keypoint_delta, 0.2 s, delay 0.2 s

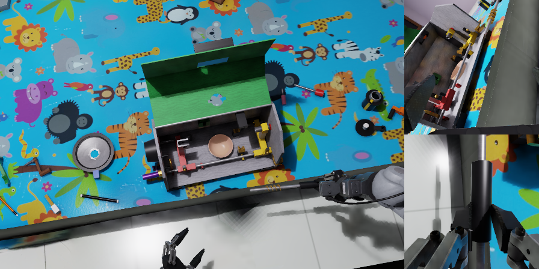R 351 1323 340, -37 89 28, -9 -33 94, 23. L -16 1300 175, 61 11 78, 43 78 -46, 99. Camera 1605, 0 93 36, 100 0 0

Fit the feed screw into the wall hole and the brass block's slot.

R445501482497490531501503487 L500500500502503498498496502
